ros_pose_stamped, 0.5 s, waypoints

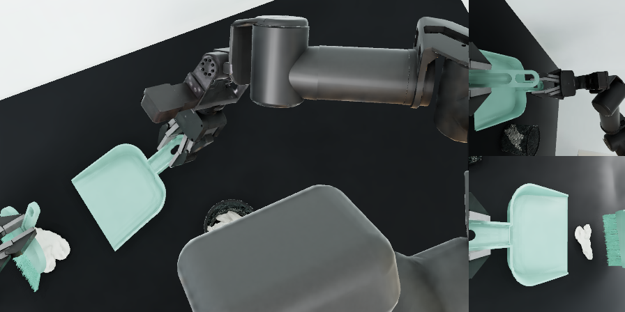R 365 31 93, -21 60 -77, 97 21 -10, 30. L 320 294 147, 25 -94 -25, -97 -26 0, 19. Camera 45 48 1128, 25 -10 -96, -38 -93 0
right_pose: {position: {x: 0.3651, y: 0.0313, z: 0.0934}, orientation: {x: -0.604, y: -0.722, z: -0.172, w: 0.291}}
right_gripper: {position: 0.0304}
left_pose: {position: {x: 0.3196, y: 0.2942, z: 0.1474}, orientation: {x: 0.626, y: -0.481, z: 0.486, w: 0.374}}
left_gripper: {position: 0.0190}

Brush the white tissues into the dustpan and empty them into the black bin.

right_pose: {position: {x: 0.3732, y: 0.0561, z: 0.0694}, orientation: {x: -0.581, y: -0.733, z: -0.205, w: 0.288}}
right_gripper: {position: 0.0000}
left_pose: {position: {x: 0.3190, y: 0.2940, z: 0.1467}, orientation: {x: 0.626, y: -0.482, z: 0.486, w: 0.373}}
left_gripper: {position: 0.0000}
